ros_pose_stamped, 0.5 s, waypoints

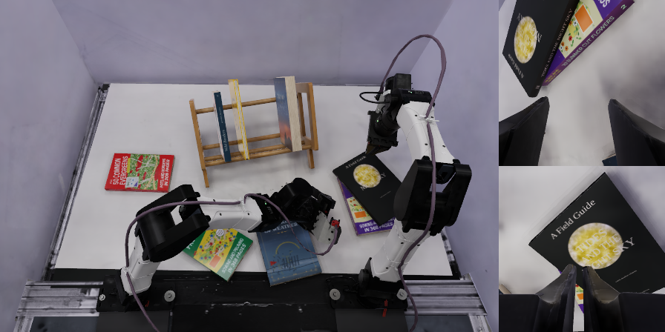R 382 -351 133, 29 -2 -96, -19 -98 -4, 9. L 221 -208 77, 11 -87 -48, -69 28 -67, 58. Camera -157 14 953, 51 -1 -86, -1 -100 0
right_pose: {position: {x: 0.3820, y: -0.3510, z: 0.1326}, orientation: {x: -0.984, y: 0.099, z: -0.145, w: 0.005}}
right_gripper: {position: 0.0086}
left_pose: {position: {x: 0.2207, y: -0.2077, z: 0.0768}, orientation: {x: 0.350, y: -0.787, z: 0.488, w: 0.144}}
left_gripper: {position: 0.0577}

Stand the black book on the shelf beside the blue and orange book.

right_pose: {position: {x: 0.3798, y: -0.4161, z: 0.1065}, orientation: {x: -0.991, y: 0.122, z: -0.049, w: 0.008}}
right_gripper: {position: 0.0000}
left_pose: {position: {x: 0.2352, y: -0.2453, z: 0.0913}, orientation: {x: 0.229, y: -0.814, z: 0.519, w: 0.126}}
left_gripper: {position: 0.0584}
